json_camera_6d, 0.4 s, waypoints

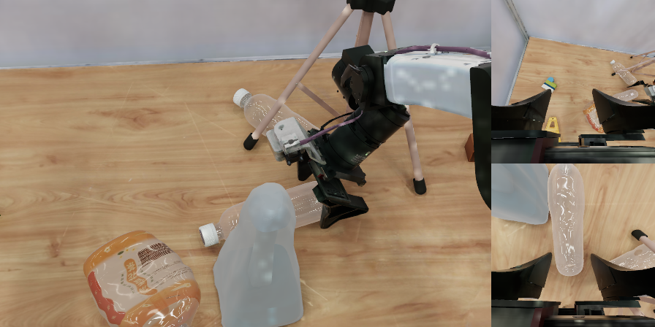R 101 51 837, -60 63 49, -33 -76 57, 84. L -324 -43 600, -3 -48 88, 98 -19 -7, 90. Camera 707, 0 -65 -76
{"right": {"position": [0.101, 0.051, 0.837], "rotation": [-0.728, -0.180, -0.662, -0.327, -0.757, 0.566], "gripper": 0.084}, "left": {"position": [-0.324, -0.043, 0.600], "rotation": [-0.195, -0.860, -0.472, 0.980, -0.186, -0.066], "gripper": 0.090}}

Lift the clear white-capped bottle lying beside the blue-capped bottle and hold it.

{"right": {"position": [0.104, 0.055, 0.839], "rotation": [-0.730, -0.156, -0.665, -0.353, -0.747, 0.563], "gripper": 0.084}, "left": {"position": [-0.324, -0.043, 0.600], "rotation": [-0.195, -0.860, -0.472, 0.980, -0.186, -0.066], "gripper": 0.090}}
